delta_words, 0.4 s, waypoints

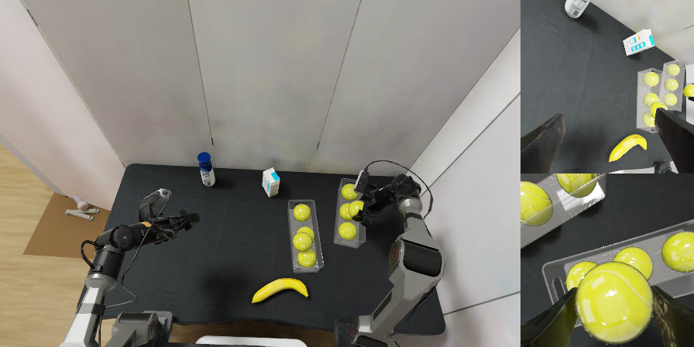R 364 927 468, -29 95 15, 46 0 89, 64. L -202 800 354, 46 73 51, 80 -59 12, 92. Camera 1060, 2 83 55, 100 -2 0

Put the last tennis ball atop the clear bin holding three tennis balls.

R right 8 tipright 1 close 15 L left 1 down 1 away 4 ccw 1 open 1
